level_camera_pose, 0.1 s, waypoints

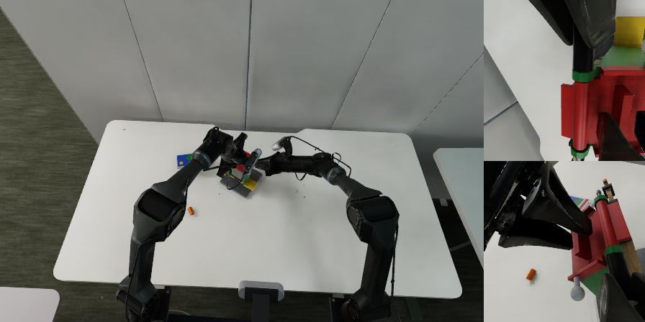R 84 860 526, -84 46 28, 50 49 72, 14. L 5 856 535, 23 92 30, -51 38 -77, 21. Camera 1042, 2 85 53, 100 -3 0
R521715381416546528550549572014 L501714384523592530449538423021

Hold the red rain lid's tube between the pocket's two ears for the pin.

R521715381416546528550548572000 L500709382523593530449538422022
